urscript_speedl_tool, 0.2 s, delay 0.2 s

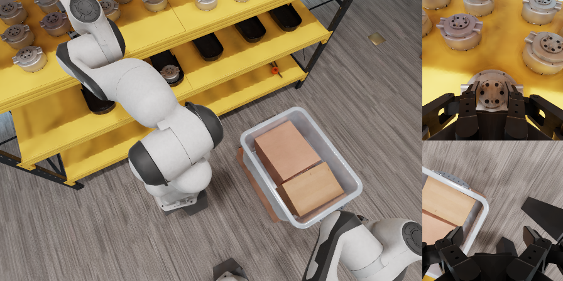R 438 887 -1, 0 100 1, -56 1 -83, 85. L -446 683 695, -42 74 53, 79 1 61, 34. Camera 1167, 0 93 37, 100 0 0

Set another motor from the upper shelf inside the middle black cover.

speedl(in_tool([0.000, 0.000, 0.000, 0.00, 0.00, 0.00]), a=5) # right
rq_move(1) # right
speedl(in_tool([0.034, -0.006, -0.040, 0.00, -0.04, 0.00]), a=5) # left
rq_move(254) # left
